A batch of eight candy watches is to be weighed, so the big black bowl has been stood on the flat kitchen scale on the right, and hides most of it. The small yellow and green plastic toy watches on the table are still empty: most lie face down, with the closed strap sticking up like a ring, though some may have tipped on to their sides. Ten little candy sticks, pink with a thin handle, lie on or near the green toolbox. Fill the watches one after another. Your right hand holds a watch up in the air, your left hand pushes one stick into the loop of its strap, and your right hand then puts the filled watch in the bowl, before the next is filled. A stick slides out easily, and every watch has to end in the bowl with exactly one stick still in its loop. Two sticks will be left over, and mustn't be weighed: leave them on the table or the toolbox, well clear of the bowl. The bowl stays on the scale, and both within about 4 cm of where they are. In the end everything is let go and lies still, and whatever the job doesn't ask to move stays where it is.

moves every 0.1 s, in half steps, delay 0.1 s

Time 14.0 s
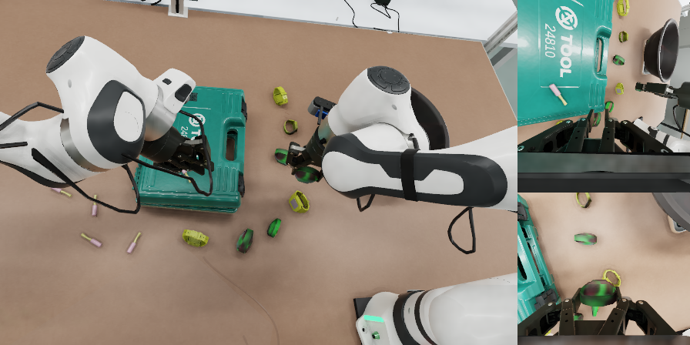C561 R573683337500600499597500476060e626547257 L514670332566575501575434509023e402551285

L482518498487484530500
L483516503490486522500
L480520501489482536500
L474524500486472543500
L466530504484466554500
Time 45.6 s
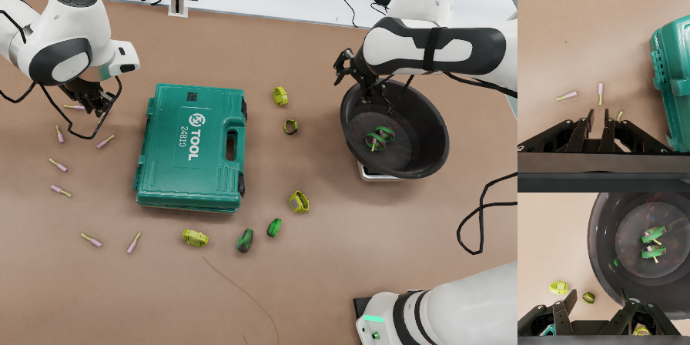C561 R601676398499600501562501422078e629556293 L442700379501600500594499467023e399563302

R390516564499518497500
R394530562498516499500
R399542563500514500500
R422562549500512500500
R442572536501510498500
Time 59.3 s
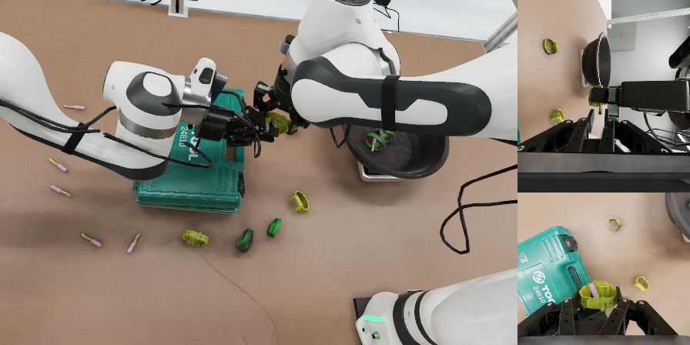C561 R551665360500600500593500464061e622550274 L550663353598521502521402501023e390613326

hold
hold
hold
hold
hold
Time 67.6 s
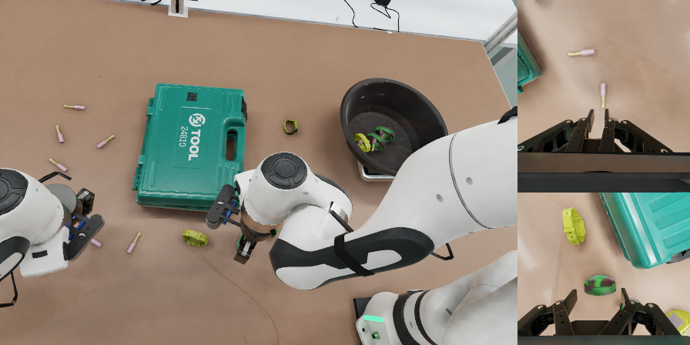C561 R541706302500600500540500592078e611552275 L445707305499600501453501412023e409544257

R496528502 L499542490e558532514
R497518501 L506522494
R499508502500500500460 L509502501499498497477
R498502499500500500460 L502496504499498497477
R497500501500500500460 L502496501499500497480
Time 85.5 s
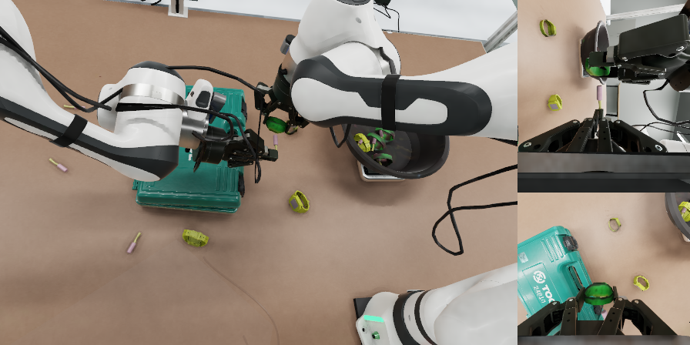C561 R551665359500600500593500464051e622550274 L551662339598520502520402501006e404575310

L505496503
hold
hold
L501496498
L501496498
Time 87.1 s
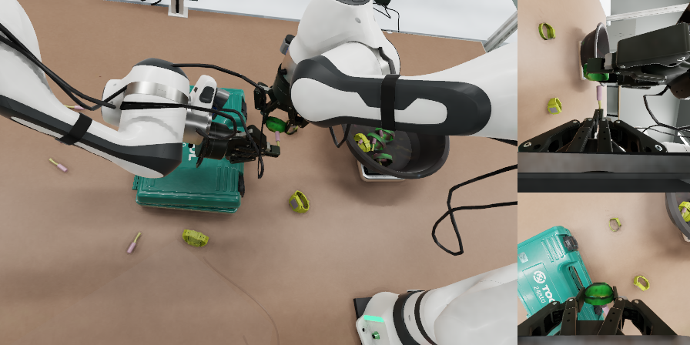C561 R551665360500600500593500464051e622550274 L551662342598521502521402500006e405576310

L504504538
L503504535
L505504529
L505506525
L505506515
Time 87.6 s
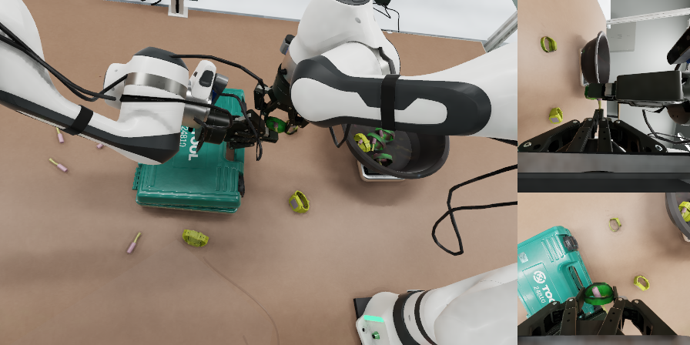C561 R551665360500600500593500464051e622550274 L551662351598521502521402500006e405578312

L503506509
L502508504500500500517
L503510502500500500517
L504508501500500500516
L503504502500500500507
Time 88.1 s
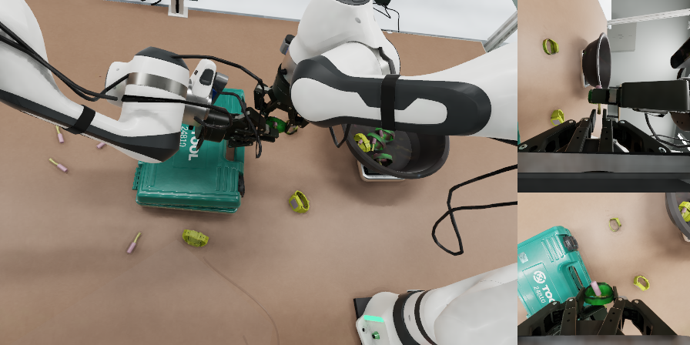C561 R551665360500600500593500464051e622550274 L551664353598521502521402501020e406580312

L503502502
L503502502
L503502502
hold
hold
hold
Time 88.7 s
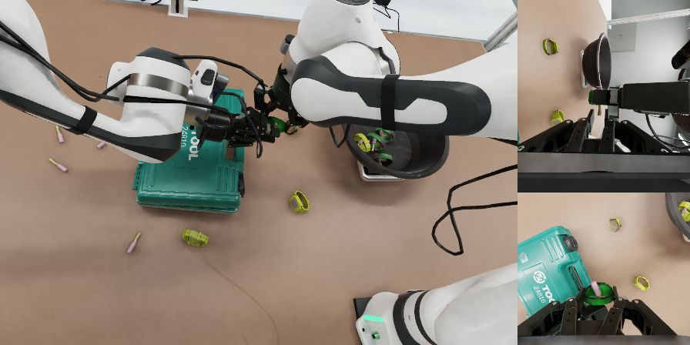C561 R551665360500600500593500464051e622550274 L551664353598521502521402501023e406580312

hold
L493498493
L484498487
R513502502 L462494475502500501500
R525504502500498500490 L445490466503500502500
R556504506500492500490 L423494464513504509500
R577504507502490501490 L414502467523506515500
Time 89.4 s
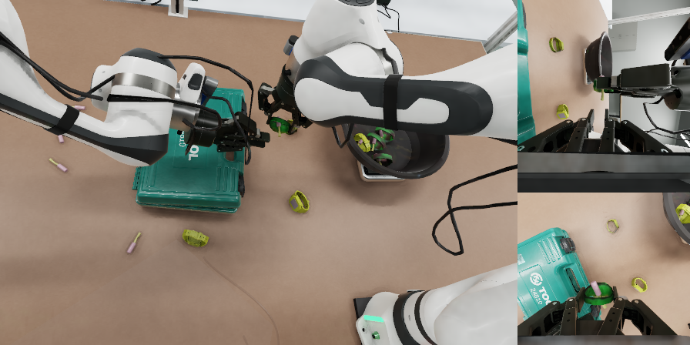C561 R555666360501600500594499465051e623549274 L543664348597523502523403498023e401574310

R605508512501488503490 L401510476532510521500
R615512511499484502490 L396518479536512526500
R621512513499480502490 L391524488539516528500
R618508513500478500490 L392528493542520530500
R618510511502478501490 L395532500543524533500e501448433
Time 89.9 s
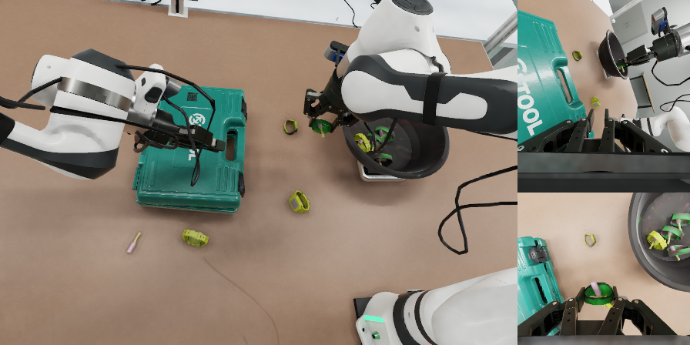C561 R583668364501600500598499479051e629548268 L518668344590543502541417463023e394557297

R619510512500476500490 L395534503543528536500e507456435
R621512513499474502490 L396534501542532538500
R623510514499476502490 L395536503543536540500
R621510513500476500490 L394538504541540539500
R619510512500476500490 L394536504538544540500
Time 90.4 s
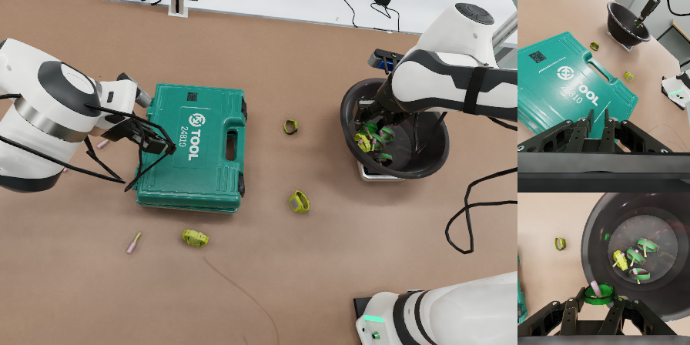C561 R616671368500600500600500502051e634547267 L491677346571570502545456422023e394548283

R615514514500478500490 L392536503534546539500
R619520516500478500490 L391534505533548541500
R613536517500480500490 L391536505528550540500
R607548516499482502490 L391536505524550540500
R576568512499486502490 L392534508519550537500
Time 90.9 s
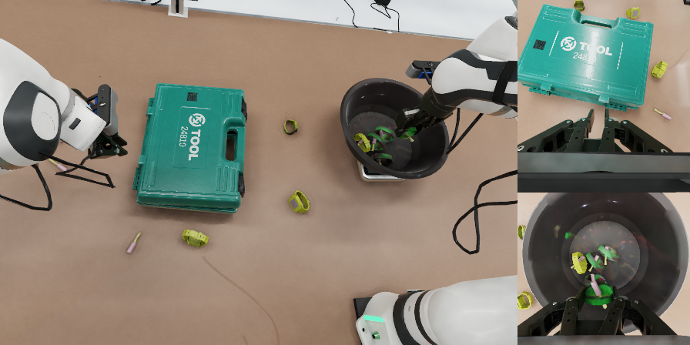C561 R647678371501600500598499521051e638549273 L463686347542591501511496401023e394544276

R548578510502490501490 L392534508517550535500
R514586507 L391534505511548534500
R503588502 L393534506510544533500
R497566501 L396530508506538528500
R496544502 L400530506503534524500
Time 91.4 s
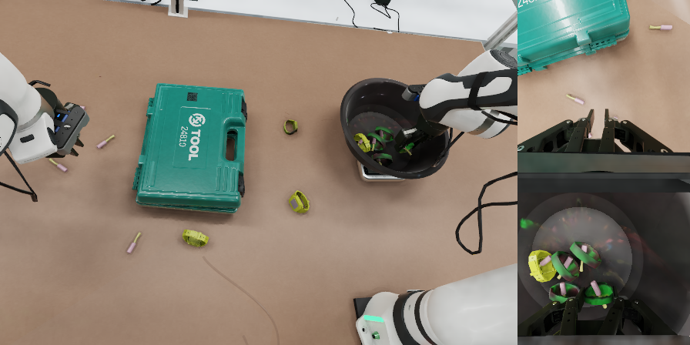C561 R656699373501600500596499527051e638554289 L436695349513599500466505406023e391544276

R499518502 L418526504501526517500
R500510500 L433524504501520513500
R499508502 L458514501502514508500
R499506502 L471510500501506506500
R499504502499500502514 L491504499
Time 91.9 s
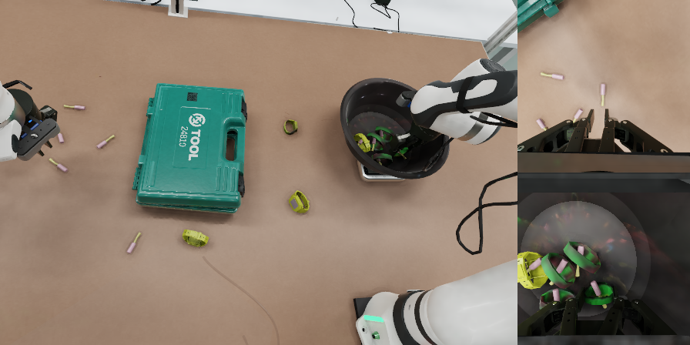C561 R656704373501600500596499527051e638556293 L418701351500600500448500415023e388544279

R498500499499500502510 L497502498
R498500499499500502510
hold
hold
hold
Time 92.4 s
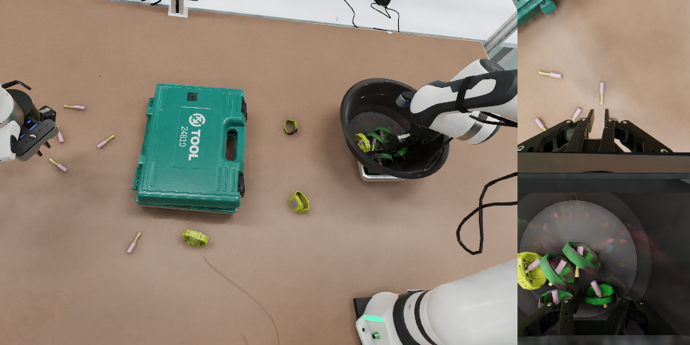C561 R656704373500600500596500527061e638556294 L417701351500600500448500415023e388544279

hold
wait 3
R499486502
R500472500
R498436499
R499412494
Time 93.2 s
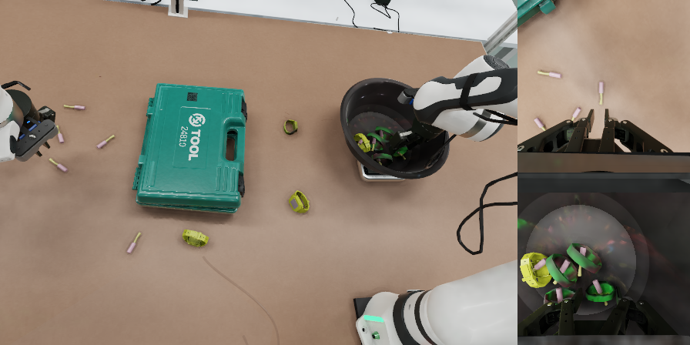C561 R656700373500600500596500527061e638555290 L417701350500600500448500415023e388544279

R479402484500510500517
R462410475500518500517
R428434457499528497515
R408448447499538497505
R392474438499544497500
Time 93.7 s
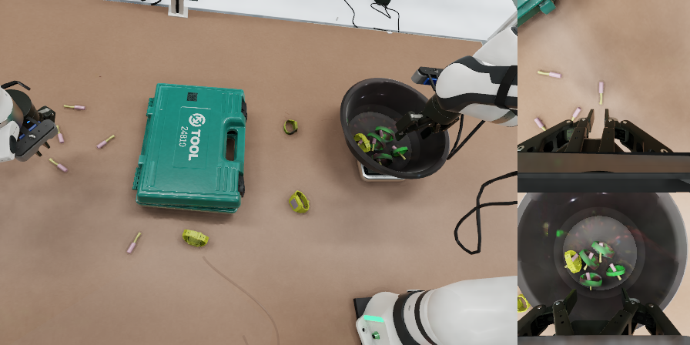C561 R645678367499600500599501511079e638548270 L417701350500600500448500415023e388544279

R393488437501550498500
R392504438501554498500
R388506441501556498500
R389510439500556500500
R390510442500556500500
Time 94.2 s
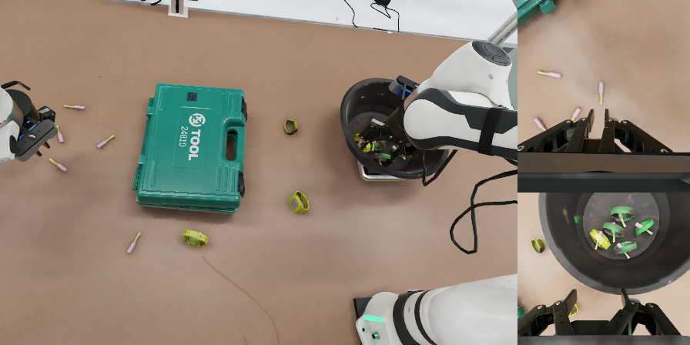C561 R616676351500600500593500462079e636547253 L417701350500600500448500415023e388544279

R391514440503556499500
R391516440501554498500
R393530441501548498500
R397540446500544500500
R419562459502534501500
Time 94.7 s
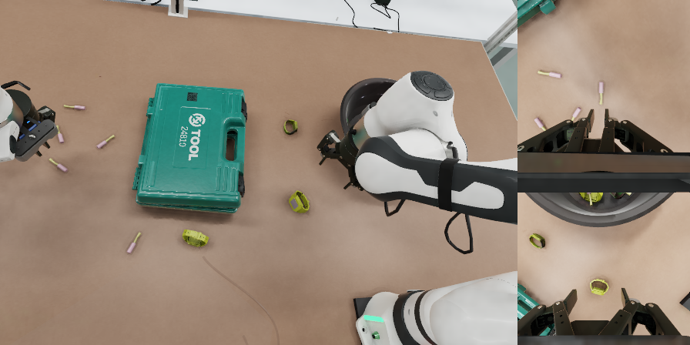C561 R587681335501600499564499423079e631547248 L417701350500600500448500415023e388544279

R442572471502526501500
R476560489502516501500
R490540501
R502514504
R500504500
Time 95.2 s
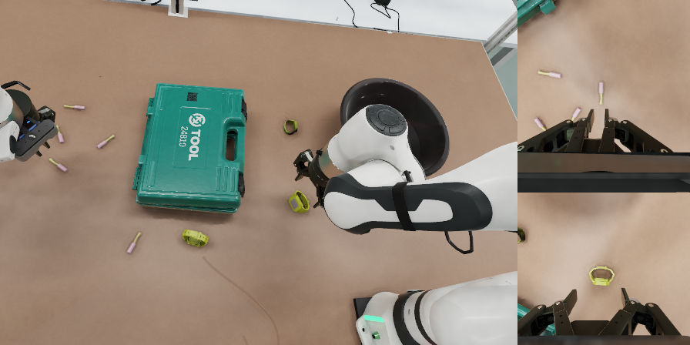C561 R577694330500600500551500414079e625547259 L417701350500600500448500415023e388544279

hold
hold
hold
hold
R508520503501508498500
R516538508500516500500
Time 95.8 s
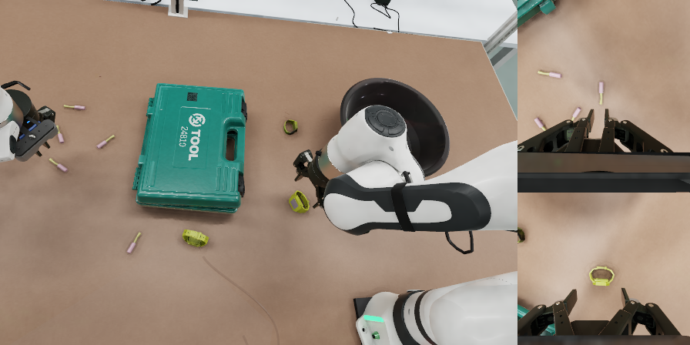C561 R577695330500600500550500413079e625548262 L417701350500600500448500415023e388544279

R515562510500514500500
R508570510500508500500
R499560504
R498548503
R499528504
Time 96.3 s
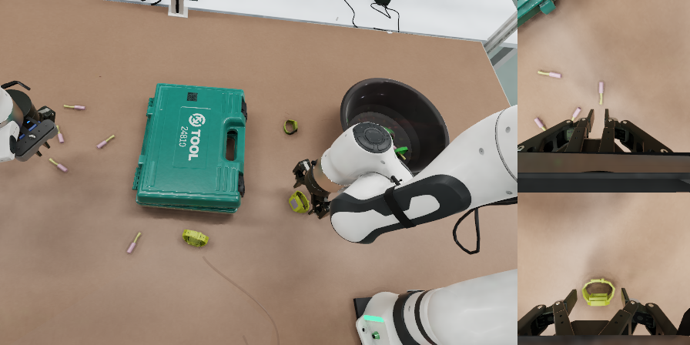C561 R580709331500600500542500409079e623551279 L417701350500600500448500415023e388544279

R498520503
R498508503500500500460
R501504503500500500460
R500502500500500500460
R500502500500500500460
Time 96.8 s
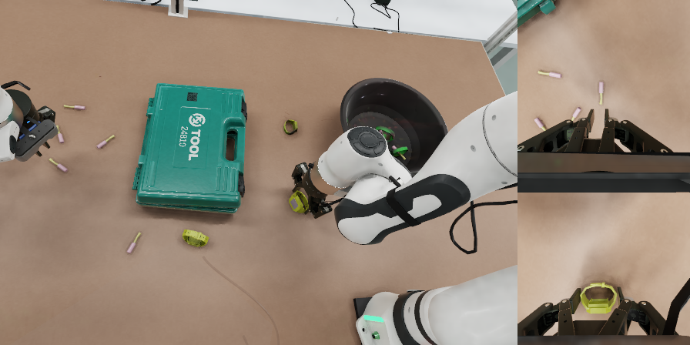C561 R579712332501600500542500409064e623553285 L417701350500600500448500415023e388544279

R500502500500500500460
R500502500499500502460
R500502500499500502460
R500488500
R500474500
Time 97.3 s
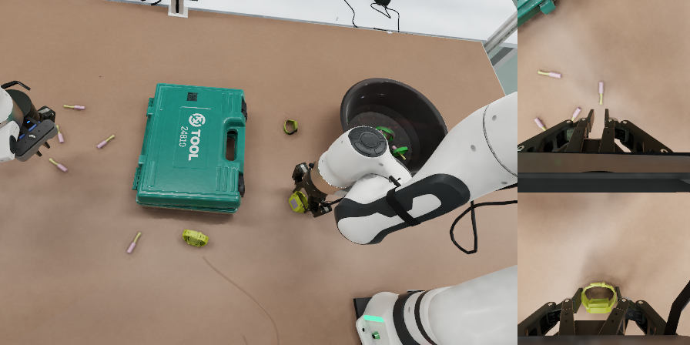C561 R579712332500600500542500409060e623552284 L417701350500600500448500415023e388544279

R504456501502500494490
R506450499504500491490
R510456499511500476490
R514466500516500465490
R523474505523502455490
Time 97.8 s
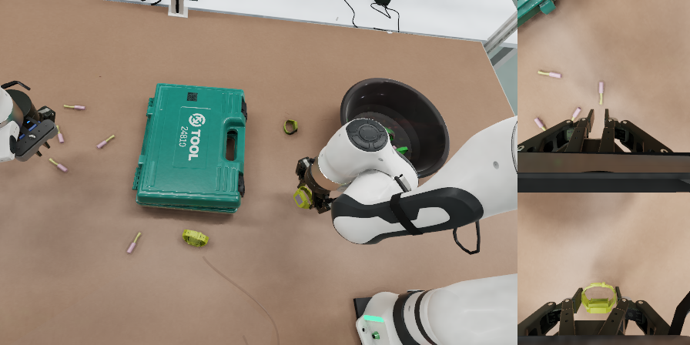C561 R581702331512599505543499410060e623549272 L417701350500600500448500415023e388544279

R523476508523502455490
R526480508524500453490
R526486505524500453490
R527496506524502453490
R526502508523502455490
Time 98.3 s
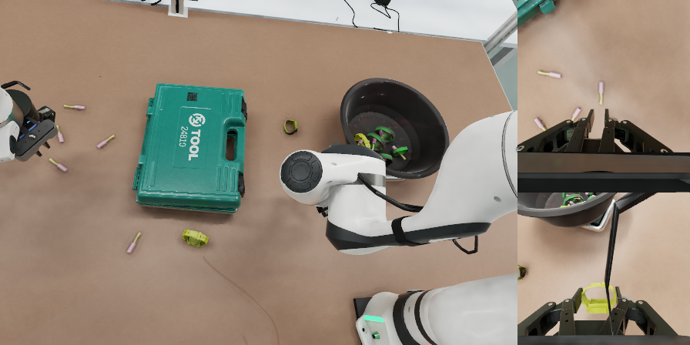C561 R588698332551583524543500410060e619550272 L417701350500600500448500415023e388544279

R522512507523500455490
R518518505522500452490
R517520507524500453490e326552438
R519524508527500448490e297572409
R516530515526500453490e309576412
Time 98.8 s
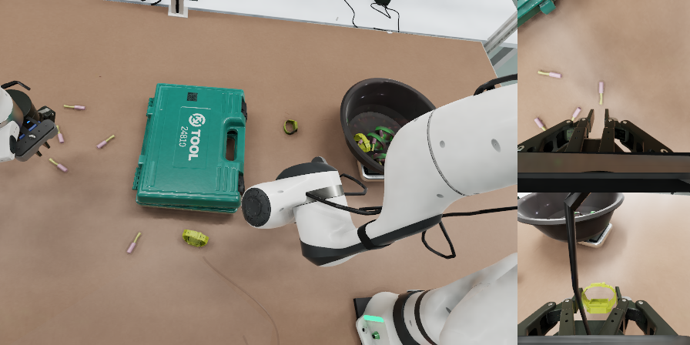C561 R592702331570564531543497410060e606556282 L417701350500600500448500415023e388544279

R511526527527500463490e329574411
R505510532526498472490e368560410
R500500529521498483490e407544419
R497500519512500493519e446526440
R497500505503500499519
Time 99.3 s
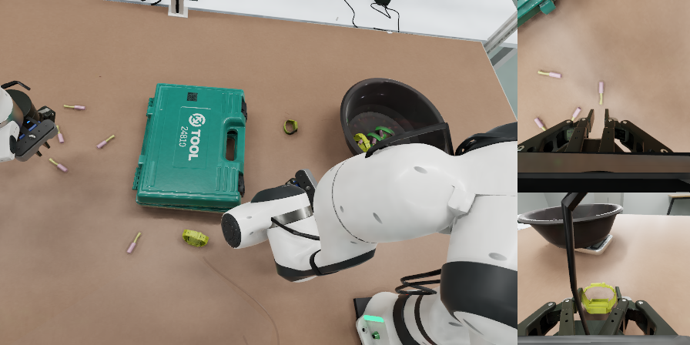C561 R594706333580545539543500410060e583566272 L417701350500600500448500415023e388544279

R503500499496502502519
R503500499497502501512
hold
R498500496
hold
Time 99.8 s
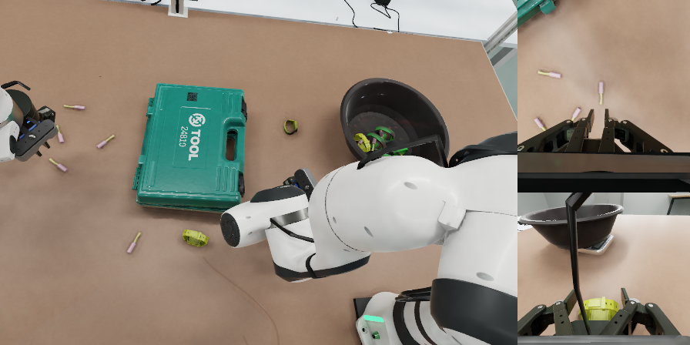C561 R594707334580546538543501410078e581567269 L417701350500600500448500415023e388544279

R500486500
R500474500
R499466497498500503500
R501468498497500508500e537470481
R500478500492498519500e552462486
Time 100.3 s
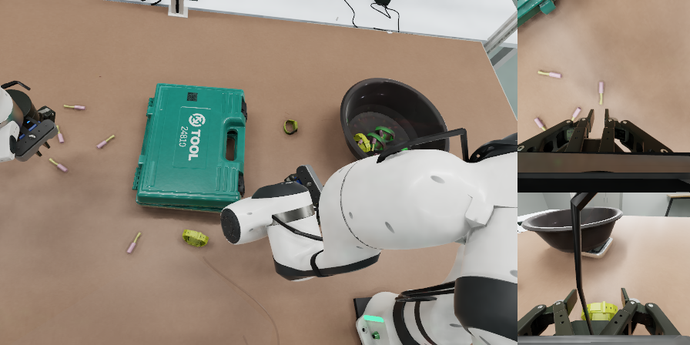C561 R594702334580547537542500409078e587563269 L417701350500600500448500415023e388544279

R498490496487498527500
R501494496481500536500
R502494501480500542500
R498496499479500546500
R499496494479500543500
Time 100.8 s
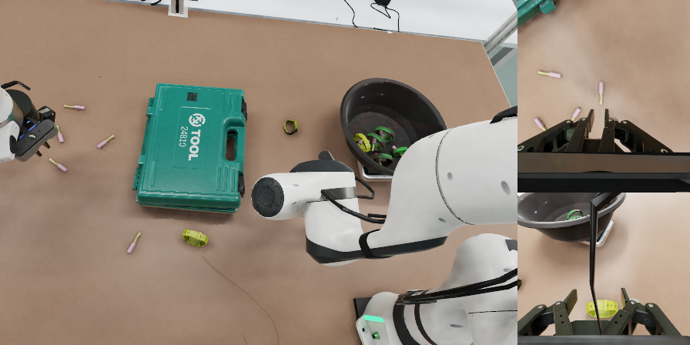C561 R592699333562573529542500409078e608552270 L417701350500600500448500415023e388544279

R495498497479498543500
R494498498480498544500
R496498495480500544500
R496498492479500543500
R490498493480498542500
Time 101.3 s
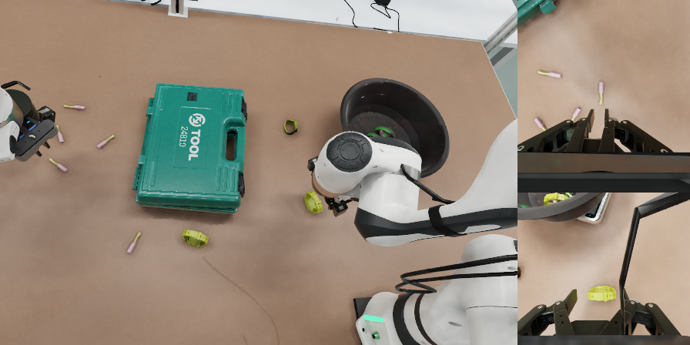C561 R590698332526596513542501409078e637548272 L417701350500600500448500415023e388544279

R490498493481498540500
R493498493486500529500
R494498494491500518500
R492500497496500507500
R496500499
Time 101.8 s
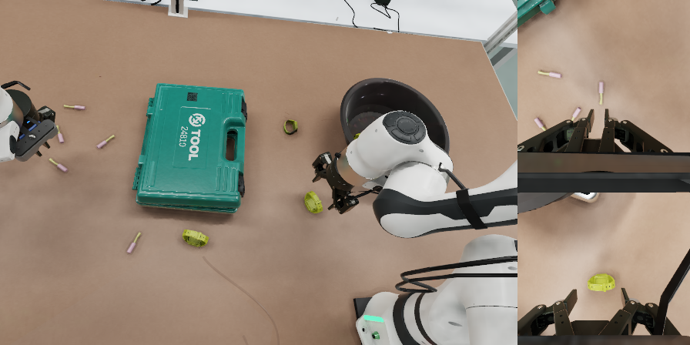C561 R589697331501600500542500409078e651550272 L417701350500600500448500415023e388544279

hold
hold
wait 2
R498516499500490500500 L503518499
R497532498500482500500 L503536499
R496548499500486500500 L503552502
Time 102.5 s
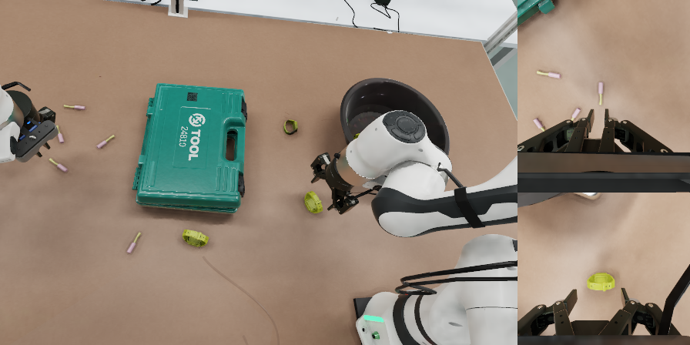C561 R588699331500600500546500411078e648550273 L417703350500600500448500415023e388545280

R497550501500492500500 L501552506
R498546503 L499538504
R498542503 L501526503
R498534503e355514469 L501516503
R506536502e377520483 L501512503
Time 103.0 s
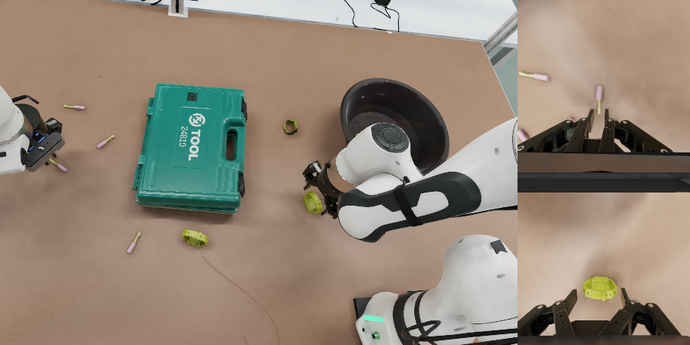C561 R587707331500600499551499414078e625550275 L417712350500600500448500415023e390551290

R504534493501500498460e411518494 L501508503500502500477
R501526491501500498460e442514497 L501504503500502500477
R502510497500500500460 L499502502500500500480
R498496503501500503460 L499502502500500500491
R503498499499500502460 L500502500500500500494
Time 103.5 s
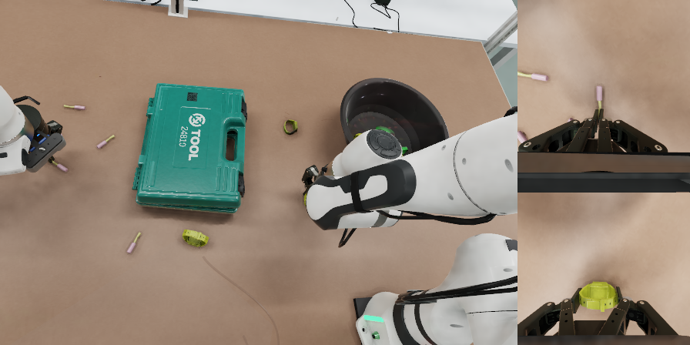C561 R587712331500600500551500414062e610552273 L417713350500600500447500415006e390552291

R503502499501500498460 L500502500500500500494
R500502500501500498460 L500502500500500500494
hold
hold
hold
